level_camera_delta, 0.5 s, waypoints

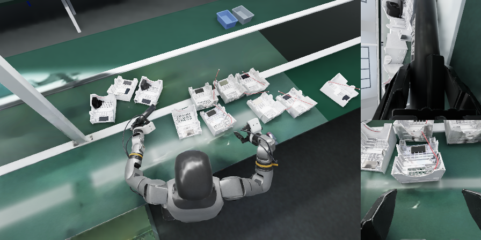R 303 889 435, -35 62 70, 91 5 41, 82. L -247 1002 545, -12 44 89, 31 87 -39, 38. Camera 1053, -1 87 48, 100 1 0

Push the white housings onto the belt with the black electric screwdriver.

R500500500500500500501 L496495503500498502462
